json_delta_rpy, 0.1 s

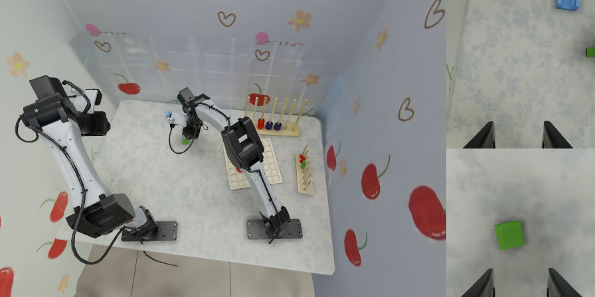R 400 102 63, 10 32 -94, 99 -15 6, 37. L 260 331 325, 51 1 -86, 1 -100 -1, 34. Camera -168 -46 914, 50 0 -87, -1 -100 -1

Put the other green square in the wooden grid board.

{"right": {"position": {"x": 0.6, "y": 1.1, "z": -2.5}, "rotation": {"roll": 0.1, "pitch": 0.1, "yaw": 0.9}, "grip": 0.39}, "left": {"grip": 0.33}}
